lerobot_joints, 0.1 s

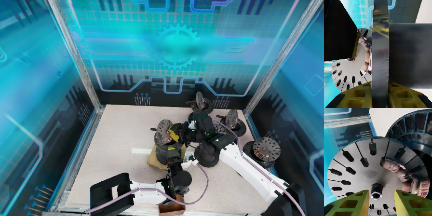R joints 33 91 78 -19 -25 82, 354 11 281, 41 78 -47, -32 -36 -88, 25. L joints -69 106 53 52 -85 90, 292 14 226, 96 28 0, 0 0 -100, 13. Camera -59 43 895, 68 3 -73, 5 -100 1
{"right_j1.pos": 33.0, "right_j2.pos": 90.6, "right_j3.pos": 78.3, "right_j4.pos": -19.1, "right_j5.pos": -24.9, "right_j6.pos": 81.6, "right_grip.pos": 27, "left_j1.pos": -68.6, "left_j2.pos": 105.5, "left_j3.pos": 53.0, "left_j4.pos": 52.4, "left_j5.pos": -84.9, "left_j6.pos": 89.6, "left_grip.pos": 14}

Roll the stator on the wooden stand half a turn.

{"right_j1.pos": 23.1, "right_j2.pos": 80.7, "right_j3.pos": 77.0, "right_j4.pos": -28.8, "right_j5.pos": -35.2, "right_j6.pos": 71.3, "right_grip.pos": 37, "left_j1.pos": -68.6, "left_j2.pos": 105.5, "left_j3.pos": 53.0, "left_j4.pos": 52.4, "left_j5.pos": -84.9, "left_j6.pos": 89.6, "left_grip.pos": 0}
